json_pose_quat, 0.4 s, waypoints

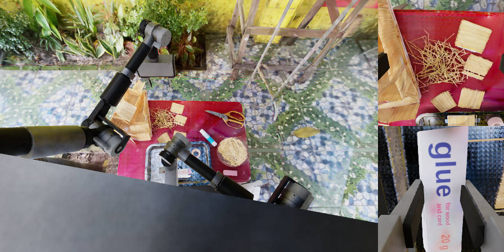R 269 106 57, 1 1 -100, 98 22 1, 24. L 634 237 193, 1 0 -100, 18 -98 0, 82. Base. Head 10 66. Camera 145 14 880, 40 7 -91, 17 -99 0
{"right": {"position": [0.269, 0.106, 0.057], "rotation": [0.003, 0.625, 0.780, 0.007], "gripper": 0.024}, "left": {"position": [0.634, 0.237, 0.193], "rotation": [0.000, 0.996, 0.090, 0.003], "gripper": 0.082}, "base": [0.000, 0.000, 0.000], "head": [0.175, 1.151]}

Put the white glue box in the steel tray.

{"right": {"position": [0.263, 0.107, 0.031], "rotation": [0.000, 0.628, 0.778, 0.003], "gripper": 0.037}}
